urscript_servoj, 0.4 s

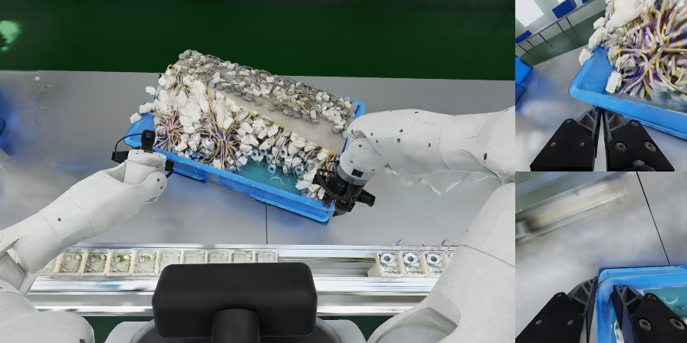R joints -149 57 111 -94 9 -31 35, 393 -226 72, -12 10 -99, 39 92 5, 15. L joints 43 -42 -22 -94 -83 33 59, 554 277 69, 70 27 -66, 4 -94 -35, 0. Camera -5 -6 850, 55 -3 -84, -1 -100 3
servoj([-2.5957, 0.9890, 1.9424, -1.6457, 0.1568, -0.5451, 0.6090]) # right
rq_move(207) # right
servoj([0.7544, -0.7269, -0.3771, -1.6418, -1.4436, 0.5685, 1.0226]) # left
rq_move(255) # left

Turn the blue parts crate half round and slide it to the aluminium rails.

servoj([-2.5895, 0.9726, 1.9195, -1.6682, 0.1332, -0.5458, 0.6070]) # right
rq_move(212) # right
servoj([0.7344, -0.7478, -0.3832, -1.6254, -1.4337, 0.5628, 0.9893]) # left
